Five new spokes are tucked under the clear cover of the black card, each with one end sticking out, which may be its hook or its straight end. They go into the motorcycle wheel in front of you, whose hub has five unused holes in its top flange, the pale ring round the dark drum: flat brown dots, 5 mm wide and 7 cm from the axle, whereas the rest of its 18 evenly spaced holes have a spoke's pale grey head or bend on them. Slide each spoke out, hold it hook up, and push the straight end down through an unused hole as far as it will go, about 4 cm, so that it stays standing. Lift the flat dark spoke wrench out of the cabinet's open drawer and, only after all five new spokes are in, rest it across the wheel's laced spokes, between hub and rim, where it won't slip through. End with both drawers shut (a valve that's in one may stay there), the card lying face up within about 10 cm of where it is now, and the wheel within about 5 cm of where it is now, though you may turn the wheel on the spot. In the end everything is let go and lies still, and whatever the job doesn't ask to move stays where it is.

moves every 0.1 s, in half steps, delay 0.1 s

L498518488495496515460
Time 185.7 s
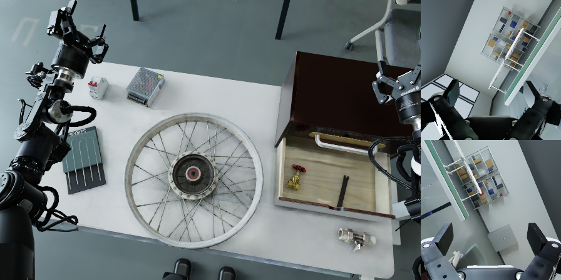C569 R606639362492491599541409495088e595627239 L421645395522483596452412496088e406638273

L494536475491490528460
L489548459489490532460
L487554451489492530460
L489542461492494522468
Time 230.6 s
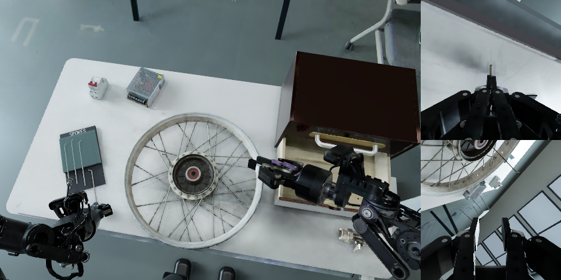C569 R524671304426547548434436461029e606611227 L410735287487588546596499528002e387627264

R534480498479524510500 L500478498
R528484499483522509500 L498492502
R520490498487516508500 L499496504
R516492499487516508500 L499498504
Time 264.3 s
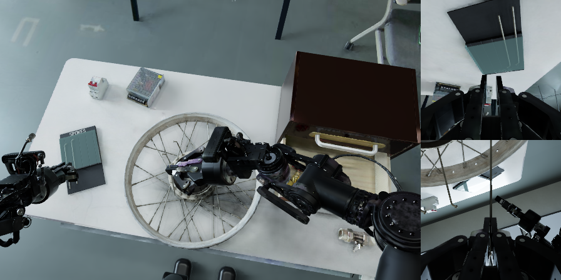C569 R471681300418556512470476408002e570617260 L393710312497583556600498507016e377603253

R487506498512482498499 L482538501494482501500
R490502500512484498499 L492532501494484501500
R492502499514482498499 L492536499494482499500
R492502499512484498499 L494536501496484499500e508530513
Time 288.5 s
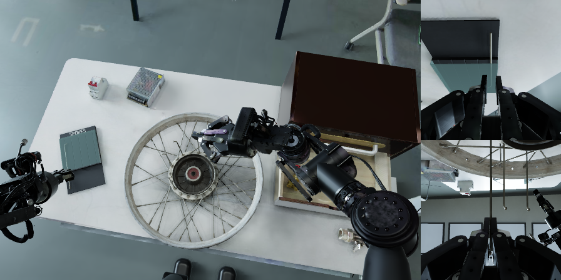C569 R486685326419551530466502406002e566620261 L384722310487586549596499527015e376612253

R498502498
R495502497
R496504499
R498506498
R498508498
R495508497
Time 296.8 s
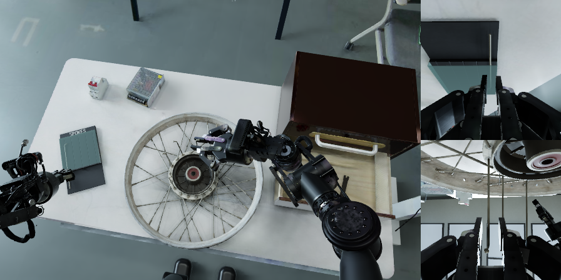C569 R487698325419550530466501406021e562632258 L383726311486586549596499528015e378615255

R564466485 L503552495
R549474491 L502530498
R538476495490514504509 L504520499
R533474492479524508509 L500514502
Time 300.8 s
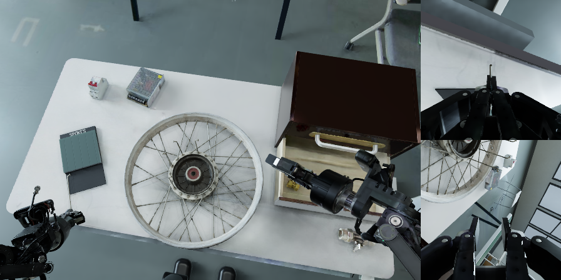C569 R533666303436550557442419506029e608603221 L392732282488587547596499527002e374619246

L505470507502510502499
L511442514506520501499
L509432519509522503499
L518434521507522503499
L529438523506522501499
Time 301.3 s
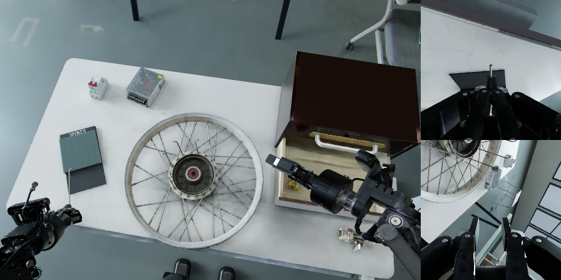C569 R533666303436551557442419506029e608603221 L396720285495585552599499512002e372612244

L531440527508522501499
L537444526508522501499
L546446529508522499499
L546450530510522498499
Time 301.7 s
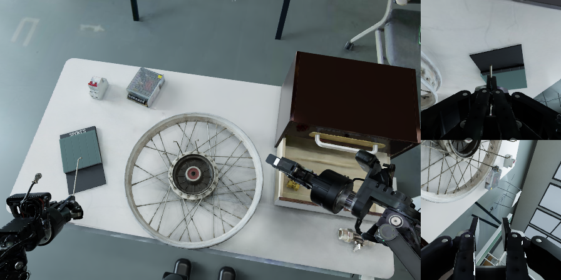C569 R533666303436551557442419506029e608603221 L404709289504582557600499495002e371604242

L548454530510524498499
L554456527508524499499
L556456529508524499499
L558458528510524498499
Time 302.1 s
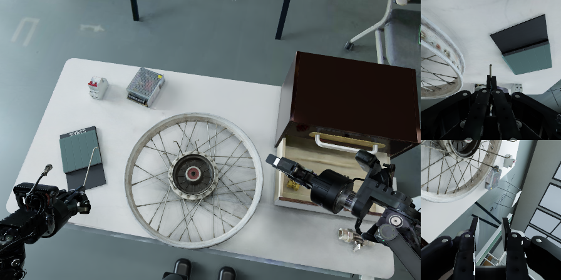C569 R533666303436550557442419506029e608603221 L414701294514579559598499478002e371601240

L559460526510524496499
L561462524508524497499
L561464524508524497499
L565464523508524497499
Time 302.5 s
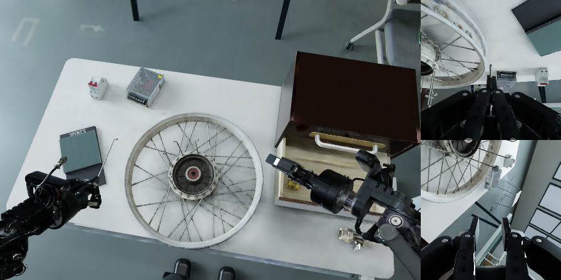C569 R533666303436551557442419506029e608603221 L426693299526576560593499462002e372600241

L567466521508524497499
L570466518507524495499
L570468516507524495499
L570470516507524495499
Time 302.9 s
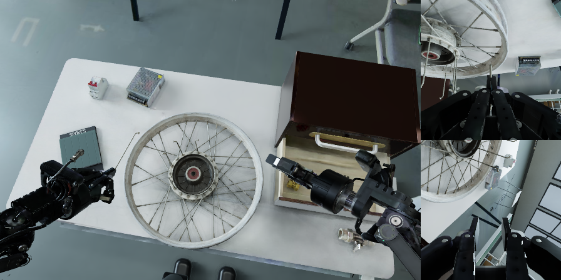C569 R533666303436551557441419506029e608603221 L439687302537572558585499447002e372601243

L571470514507524495499
L571472514507526495499
L569472512507526495499
R476492500498502502500 L569474510507524495499
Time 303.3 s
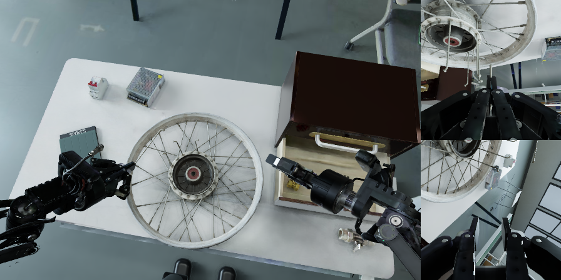C569 R533666303436551557441419506029e608603221 L452682304550568554574498433002e374603248

R454484502496504503500 L572474508505524493499
R437480499497500505500 L572476506505524493499
R437482501497500505500 L572476504507524495499
R438486503497502505500 L575478499505526495499
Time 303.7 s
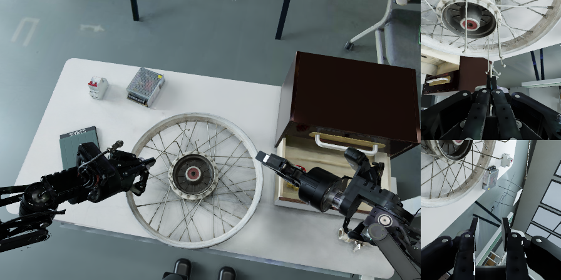C569 R525663304437551559443418510029e606604226 L466677305561564547562498422002e377606254

R435488501497502507500 L573480499505524493499
R436498507495500507500 L573490497505524493499e522532535
R438506515495500505500 L575502489503526493499e527538536
R447508520497502505500 L567510486501524492499
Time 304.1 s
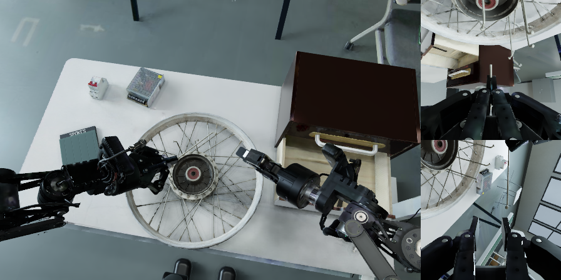C569 R514662307436550559447416513029e602606234 L480675304571560537547499412002e381610260

R454514518 L537506491501514496499
R465520518 L510502498
R471522517
R476518514
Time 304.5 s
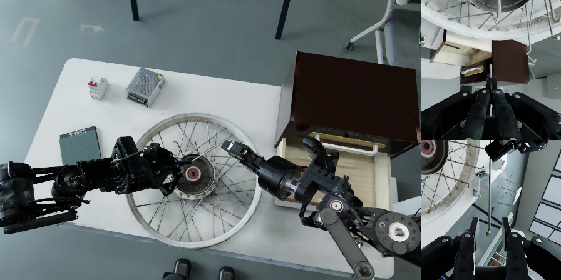C569 R507665311436549559448416514029e597609241 L485675303575558533542498409002e383613263

R480516512
R485512507
R487510504
R487510504
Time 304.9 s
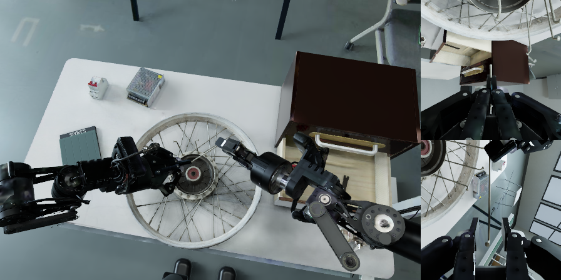C569 R504667313436549559448416514029e595611244 L485676302574558533542498409002e383613263

R487510506
R487510506
R489510504
R490506500498498500471
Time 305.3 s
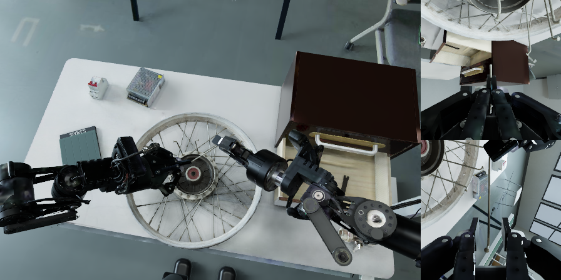C569 R502668315436549559448416514029e593612245 L485676303574558533542498409002e383613263

R496504499498498500471
R498502498500500500482
hold
hold
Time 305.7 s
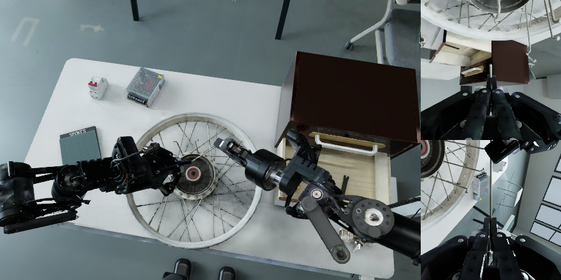C569 R502668315436550559448416514003e593612246 L485676303574558533542498409002e383613263

hold
hold
hold
hold
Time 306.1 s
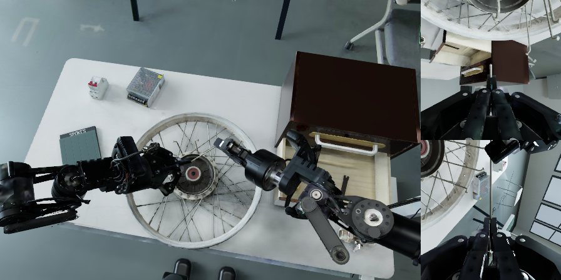C569 R502668315436550559448416514003e593612246 L485676303574558533542498409002e383613263

hold
hold
L502500500500500500515
L502500500500500500515
L500500500500500500512
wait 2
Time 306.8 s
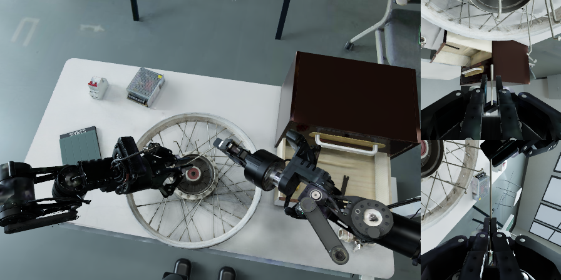C569 R502668315436549559448416514002e593612246 L485676302574558533542498409016e383613262

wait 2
L485490495
L472480489
R495502493507488493499 L456466483
R489502486514476487499 L448456481
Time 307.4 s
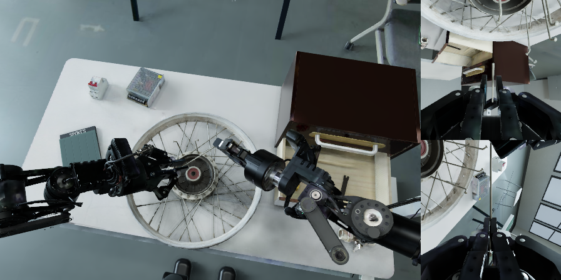C569 R501669314435550557446417511002e592612246 L480673299575558532541497409016e380609258

R493496493510482490499 L462468490
R491496494509486492499 L454480504502490498540
R488498488512482490499 L441484508502484498540
R485498484512482490499 L434492508500484500540
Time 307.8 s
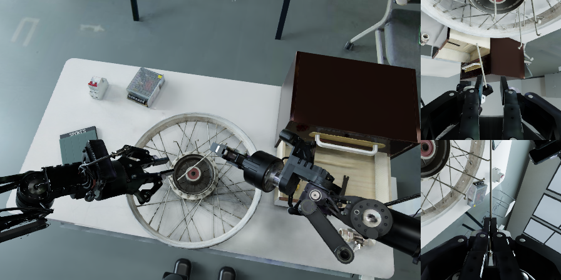C569 R499669311431551552439421496002e592610247 L470667299573557537546498411047e375603249

R483498485514480489499 L435500509502484498540
R478498479514476489499 L427506515502484498529
R483498483513480492499 L437510513500486500515
R483498485515482491499 L439520521500484500500
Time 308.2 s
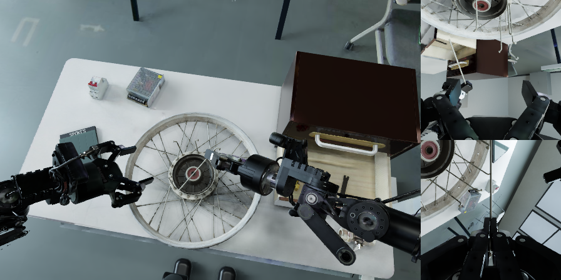C569 R495669307427551546435426480002e591608248 L458667301570556544555498416087e372598241

R480500481514478489499 L439530525502482498500
R481498483511480492499 L447530522500484500500
R483498487513480494499 L455538522500484500500
R483502483517478491499 L456546528502482498500
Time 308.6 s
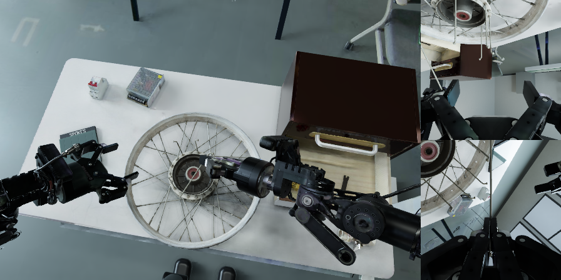C569 R492669304424552540435433463002e589607249 L448673306566554553564498423087e372598240

R485502484513482492499 L465544520500486500500
R480502481515478493499 L483522509
R476504478521472490499 L496506503
R473508476523470490499
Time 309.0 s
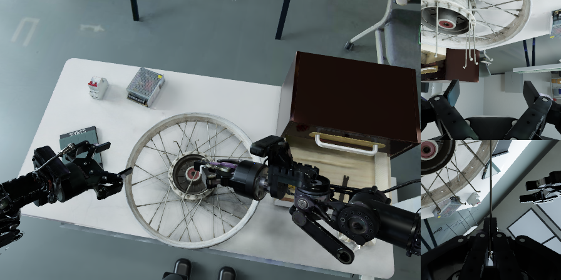C569 R488670300422552534439443445002e587606250 L444678309562554557568498427087e372600241

R473508476521470490499
R476514478521470490499
R474516480523470492499
R477520484523470494499
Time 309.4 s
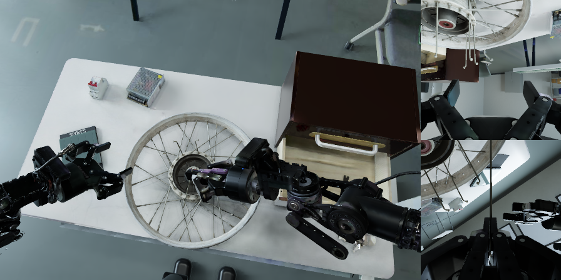C569 R483673295419553525449458425002e583606253 L444678308562554557568498427087e372600241

R478524488521470494499
R483526493521470494499
R485526497521470494499
R492524499523470494499
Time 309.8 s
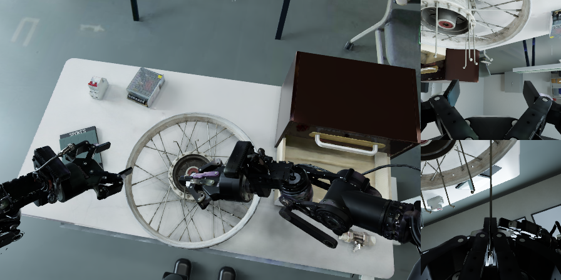C569 R479677293417553515467473410002e579608256 L444678309562554557568498427087e372600241

R494522501524470496499
R494518503522470496499
R496516503522470496499
R497514505514482498499
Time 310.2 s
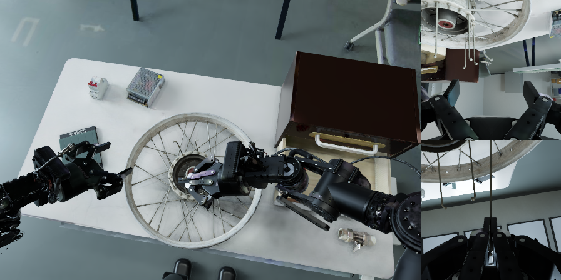C569 R478681293416554505487490401002e574610258 L444678309562554557568498427087e372600241

R497516505
R498516502
R498512500
R498510502
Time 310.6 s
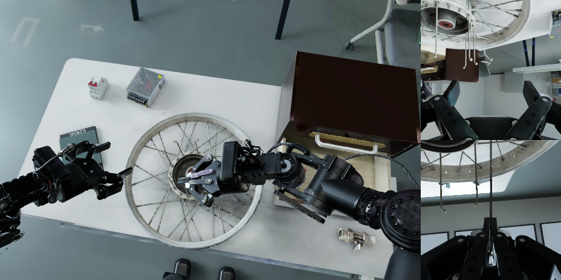C569 R478684294416555505489492401002e572612259 L444678309562554557568498427087e372600241

R498512502
R500510502
R500504500
hold
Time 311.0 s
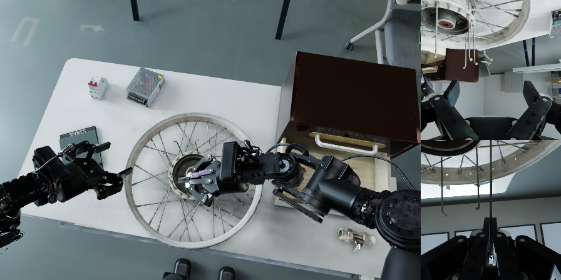C569 R478685294416555505489492401002e571613260 L444678309562554557568498427087e372600241

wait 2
R498502498
R498504498
R498506498
R500506502
R500506502
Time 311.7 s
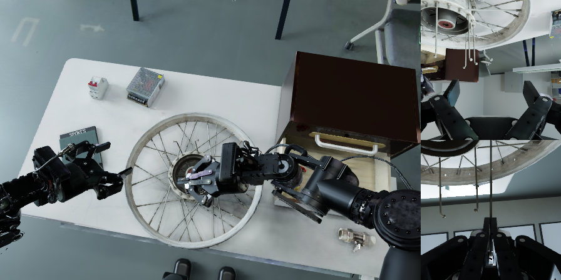C569 R478686294416554504489492401003e571614260 L444678309562554557568498427087e372600241

R500508502
R498508502
R498508502
R498508502
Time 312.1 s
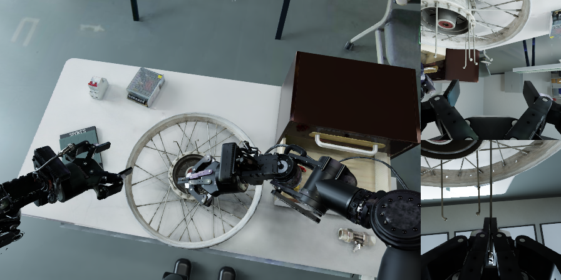C569 R477688294416555505489492401003e570615260 L444678309562554557568498427087e372600241

R500508500
R500508500
R500508500
R500510498502500502499
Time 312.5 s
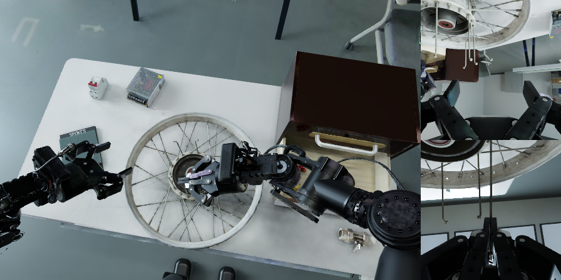C569 R477689295416555505489492401003e570616260 L444678309562554557568498427087e372600241

R501510494505500503499
R503510493
R503510495504502501499
R505512495506502501499
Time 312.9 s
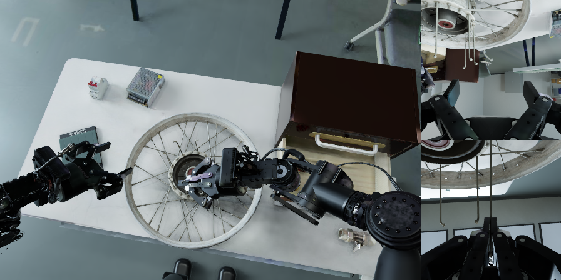C569 R477691293415553506489495401003e570617259 L444678309562554557568498427087e372600241

R505512493506500501499
R504508497
R504508497502502502499
R503510495504502501499
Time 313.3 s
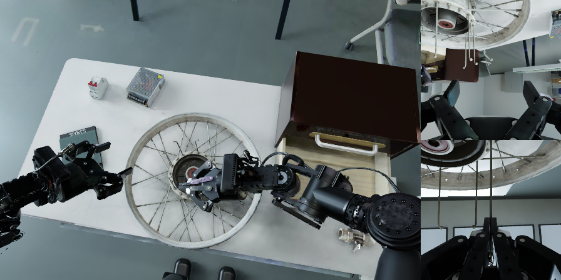C569 R478693292415552508490499401003e571619259 L444678309562554557568498427087e372600241

R505514493504500501499
R504514497504500501499
R504516499
R502512500
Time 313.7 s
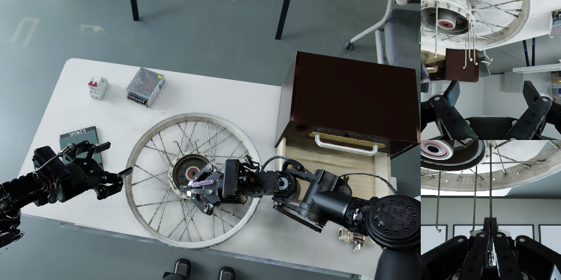C569 R478695291415551509490501401002e571620259 L444678309562554557568498427087e372600241

R500512500
R500514500
R500514500
R500512500
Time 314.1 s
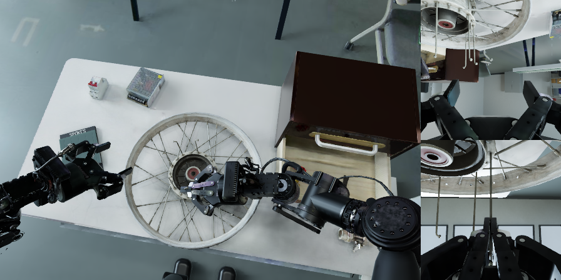C569 R478698291415551510490501401002e571622258 L444678309562554557568498427087e372600241

R500510502
R500508500
R500508500e505514495
R500508498e505514495
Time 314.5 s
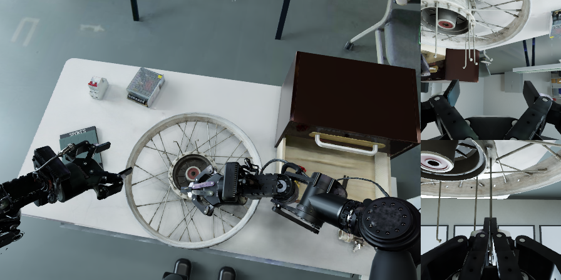C569 R478700291415551509490502401002e571624258 L444678309562554557568498427087e372600241

R502506502
R502506502
R500500500
hold
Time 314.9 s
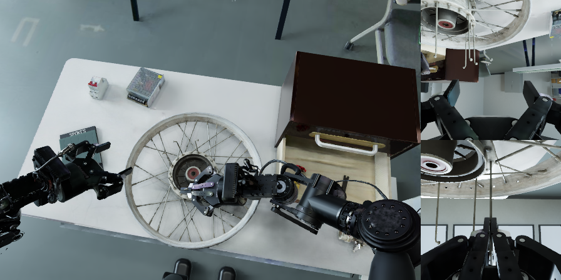C569 R478700291414551510490501401002e571625258 L444678309562554557568498427087e372600241

R502498500
hold
hold
hold
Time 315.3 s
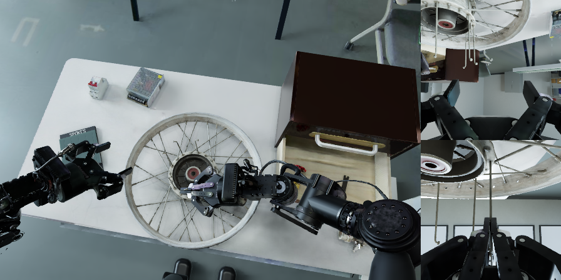C569 R478700291415551510489501401002e571625258 L444678309562554557568498427087e372600241

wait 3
R500500502500500500520
R500500500500500502521
R500500502500500502516
hold
hold
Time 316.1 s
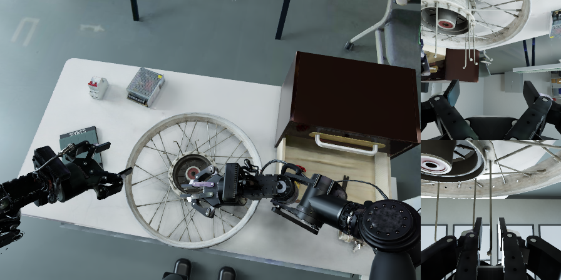C569 R478700291414551509490501401021e571625258 L444678309562554557568498427087e372600241

hold
hold
R514492498
R530482497
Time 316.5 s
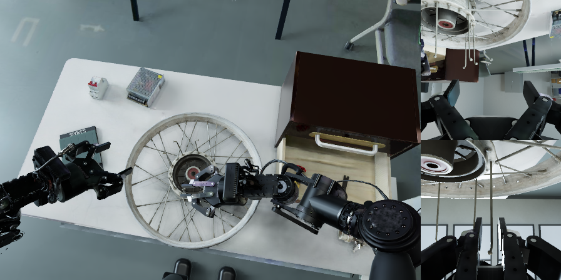C569 R479700291414550509490501401021e573624257 L444678309562554557568498427087e372600241

R552470497
R566464496
R575472499501516492511
R579482500500530486511
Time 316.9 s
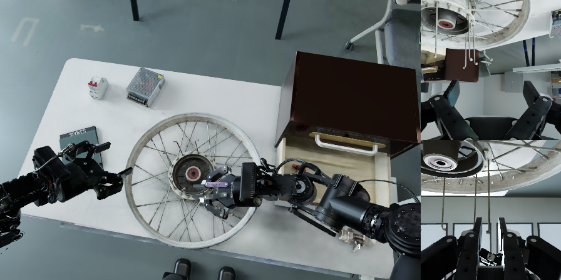C569 R490694290415552513486501401025e581618254 L444678309562554557568498427087e372600241

R552490497498522490507
R553494501499516492500
R565496503498520490500
R580494504498524490500
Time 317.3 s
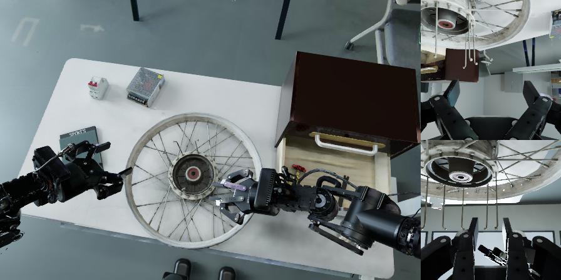C569 R502693289422558524471501404031e589612249 L444678309562554557568498427087e372600241

R555494502499516494500
R556498504497518492500
R566500505496522490500
R578498506496524490500
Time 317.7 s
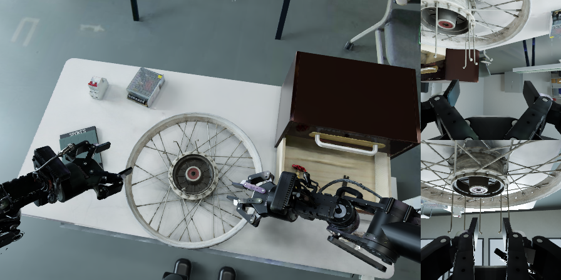C569 R514692290429563533459501409031e595607243 L444678309562554557568498427087e372600241

R556498504497516494500
R556500506497518494500
R566502505497522492500
R578502506496524490500
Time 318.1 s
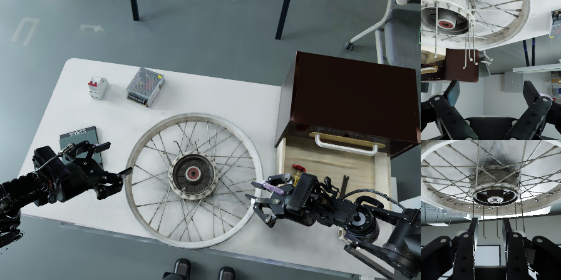C569 R527693291437567540447501415031e600604237 L444678309562554557568498427087e372600241

R556500504497516492500
R556500506497516494500
R566502507495520493500
R578504506492524491500
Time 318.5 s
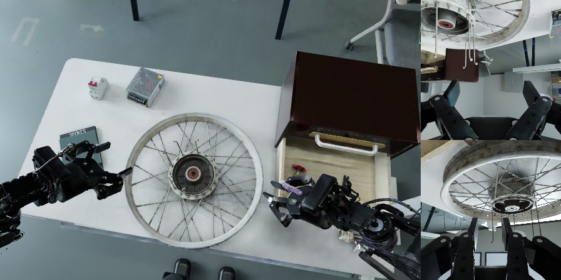C569 R539693292446571545437501423031e603601231 L444678309562554557568498427087e372600241

R554500507497518494500
R554502507497518494500
R566506505493520495500
R579506508493524493500
